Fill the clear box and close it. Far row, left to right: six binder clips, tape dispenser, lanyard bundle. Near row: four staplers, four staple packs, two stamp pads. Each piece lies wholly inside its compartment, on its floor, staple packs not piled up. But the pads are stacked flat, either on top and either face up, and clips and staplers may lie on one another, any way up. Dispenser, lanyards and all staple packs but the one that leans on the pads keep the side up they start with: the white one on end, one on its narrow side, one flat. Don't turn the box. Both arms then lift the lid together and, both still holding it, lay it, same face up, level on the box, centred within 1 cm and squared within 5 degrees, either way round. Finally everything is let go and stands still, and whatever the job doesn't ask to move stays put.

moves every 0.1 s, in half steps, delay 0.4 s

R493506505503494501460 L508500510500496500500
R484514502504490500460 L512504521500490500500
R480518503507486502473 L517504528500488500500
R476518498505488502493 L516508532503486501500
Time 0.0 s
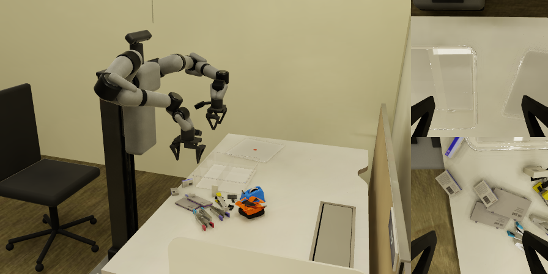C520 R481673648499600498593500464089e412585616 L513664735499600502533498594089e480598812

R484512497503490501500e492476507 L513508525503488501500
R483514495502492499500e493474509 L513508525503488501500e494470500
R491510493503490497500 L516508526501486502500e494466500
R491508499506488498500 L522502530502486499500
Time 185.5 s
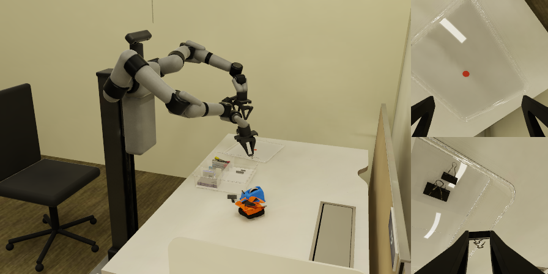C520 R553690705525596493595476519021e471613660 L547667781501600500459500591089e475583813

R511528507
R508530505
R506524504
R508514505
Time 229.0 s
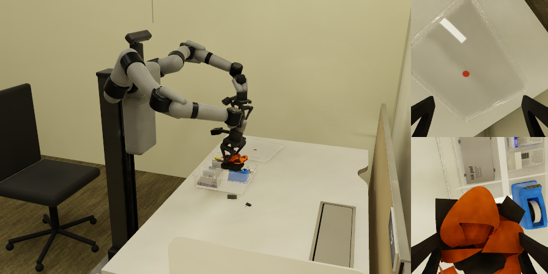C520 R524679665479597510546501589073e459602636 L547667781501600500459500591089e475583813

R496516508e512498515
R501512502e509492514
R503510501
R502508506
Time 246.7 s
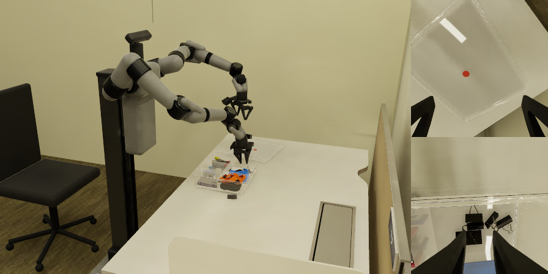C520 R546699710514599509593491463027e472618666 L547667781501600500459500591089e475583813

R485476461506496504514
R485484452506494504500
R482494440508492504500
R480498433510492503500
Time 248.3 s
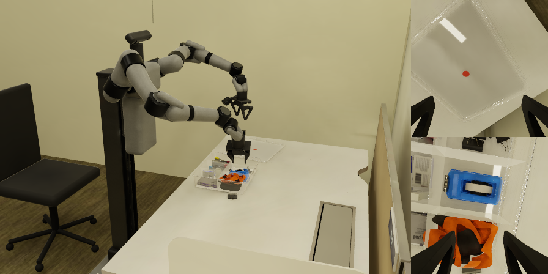C520 R536685671508595531598497483049e453606631 L547667781501600500459500591089e475583813

R474506431511494502500
R476510434510494503500
R482508464506496504500
R485514476506498504500
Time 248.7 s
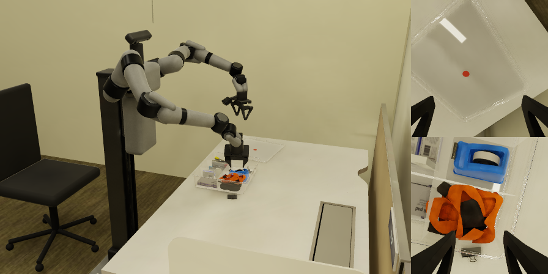C520 R533685658506592538599498489049e447605626 L547667781501600500459500591089e475583813

R487522475505496502500
R491518480
R490524489503498503500
R495524498504496500500
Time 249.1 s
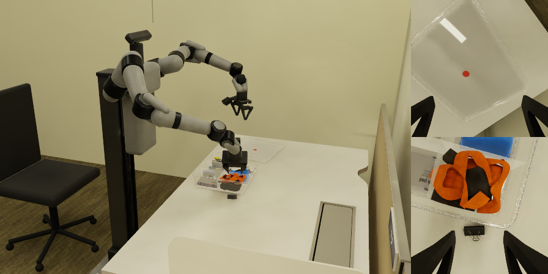C520 R530686649505591541600499491049e443606624 L547667781501600500459500591089e475583813

R496526500
R491526499503496503500
R496518501
R496514501
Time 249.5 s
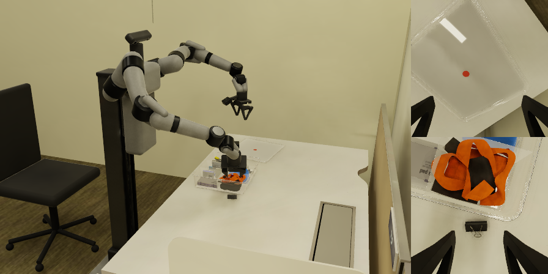C520 R529689646505590544600499492049e443608624 L547667781501600500459500591089e475583813

R497514503
R497514503
R499512503
R499512503
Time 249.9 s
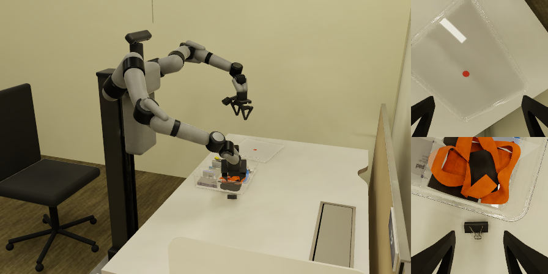C520 R529693645504589546600499494049e444611625 L547667781501600500459500591089e475583813

R498510501
R496506501
hold
hold
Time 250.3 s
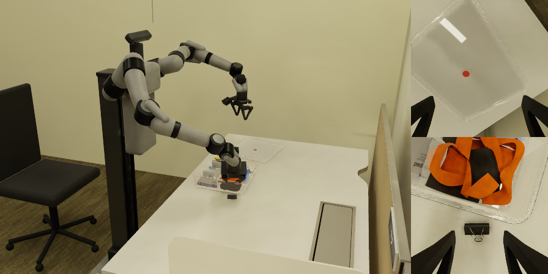C520 R529696645503589546600499494049e445612625 L547667781501600500459500591089e475583813

hold
R498518501498500501508
R496532500498498501508
R494548502500498500505
R495552504
R498546505
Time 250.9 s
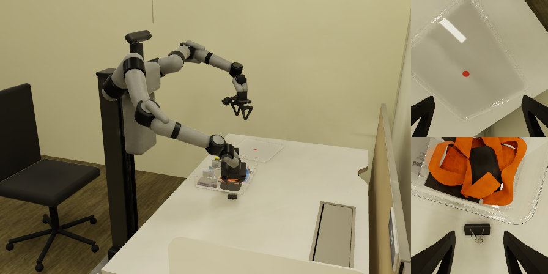C520 R528697645503589545600500494052e445614626 L547667781501600500459500591089e475583813

R500540506
R503528503
R501520504
R501512504
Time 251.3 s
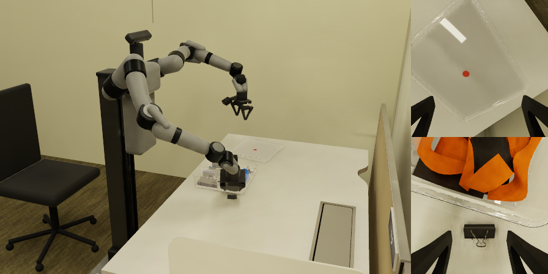C520 R527705645502589545600500495057e447617628 L547667781501600500459500591089e475583813

R503508503
R503504501502500499475
R501502502502500499475
R500502500500500500486
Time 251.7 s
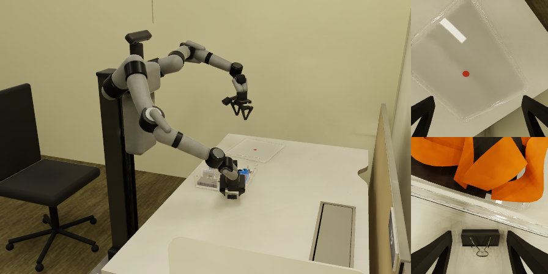C520 R527710645502589545600500495057e448620630 L547667781501600500459500591089e475583813

R498502501500500500494
R498502501501500502494
R500502500500500500494
R498490501500500500504
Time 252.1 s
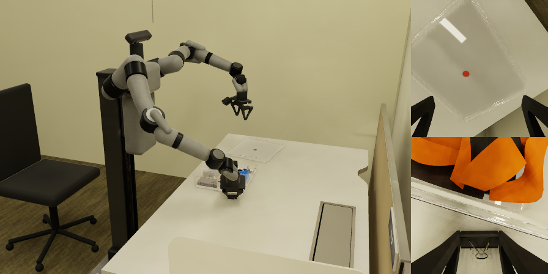C520 R528711645503589546600499495039e449621631 L547667781501600500459500591089e475583813

R498480501
R501462502
R502446495
R502428493
R500422494
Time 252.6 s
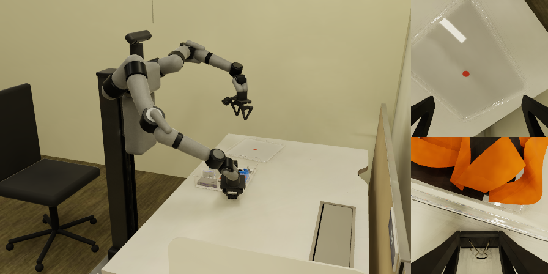C520 R528710646503589546600499496039e448620630 L547667781501600500459500591089e475583813

R500428494
R500434494
R497464497
R497486497
